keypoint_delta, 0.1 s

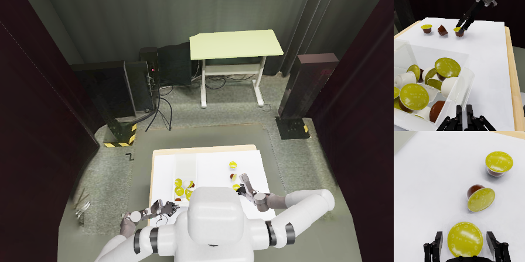R 240 1367 476, -38 73 57, 87 9 48, 69. L -141 1330 345, 89 34 30, 32 0 -95, 7. Camera 1405, -1 82 57, 100 2 0

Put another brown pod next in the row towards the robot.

R500499499496500498503501502 L500500500498500507502500494
